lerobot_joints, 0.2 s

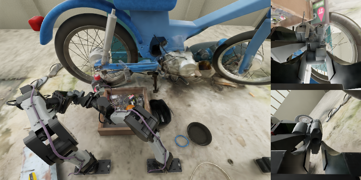R joints 54 122 74 56 -1 48, 340 304 225, 58 80 14, 61 -31 -73, 26. L joints 45 91 83 -64 42 -110, 340 350 258, 63 -31 -71, 50 86 8, 44. Camera -91 -12 820, 64 -4 -76, -2 -100 3
{"right_j1.pos": 53.7, "right_j2.pos": 121.7, "right_j3.pos": 73.8, "right_j4.pos": 56.0, "right_j5.pos": -0.8, "right_j6.pos": 47.5, "right_grip.pos": 30, "left_j1.pos": 44.7, "left_j2.pos": 90.9, "left_j3.pos": 83.2, "left_j4.pos": -64.2, "left_j5.pos": 41.6, "left_j6.pos": -109.9, "left_grip.pos": 51}

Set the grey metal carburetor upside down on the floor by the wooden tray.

{"right_j1.pos": 53.7, "right_j2.pos": 121.7, "right_j3.pos": 73.8, "right_j4.pos": 55.9, "right_j5.pos": -0.8, "right_j6.pos": 47.7, "right_grip.pos": 0, "left_j1.pos": 44.7, "left_j2.pos": 90.9, "left_j3.pos": 83.2, "left_j4.pos": -64.2, "left_j5.pos": 41.6, "left_j6.pos": -109.9, "left_grip.pos": 0}
